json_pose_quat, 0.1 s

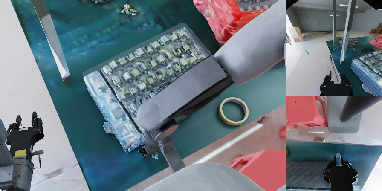R 262 -109 41, 1 1 -100, -1 100 1, 18. L 469 151 181, 88 -29 -37, -31 -95 0, 33. Camera 100 19 841, 38 -22 -90, -50 -87 0
{"right": {"position": [0.262, -0.109, 0.041], "rotation": [0.006, -0.003, 1.000, 0.003], "gripper": 0.018}, "left": {"position": [0.469, 0.151, 0.181], "rotation": [0.087, 0.817, -0.132, 0.554], "gripper": 0.033}}

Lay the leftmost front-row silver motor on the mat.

{"right": {"position": [0.260, -0.110, 0.019], "rotation": [0.003, -0.004, 1.000, 0.001], "gripper": 0.010}, "left": {"rotation": [0.087, 0.817, -0.132, 0.555], "gripper": 0.034}}
